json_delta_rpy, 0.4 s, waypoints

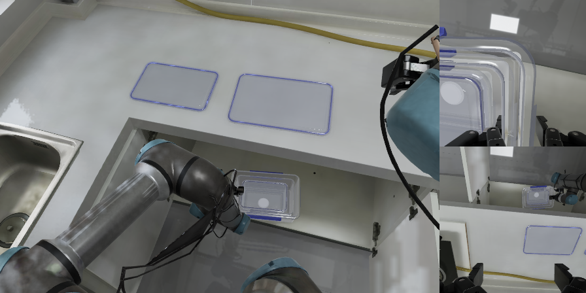R 374 -280 418, 50 -1 -87, 2 100 0, 88. L 655 91 -586, 27 -14 -95, -5 99 -16, 44. Camera -14 -72 813, 54 15 -83, 17 -98 -7

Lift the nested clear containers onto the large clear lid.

{"left": {"position": {"x": 0.2, "y": -1.7, "z": -5.9}, "rotation": {"roll": 0.1, "pitch": 0.0, "yaw": 0.0}, "grip": 0.51}}
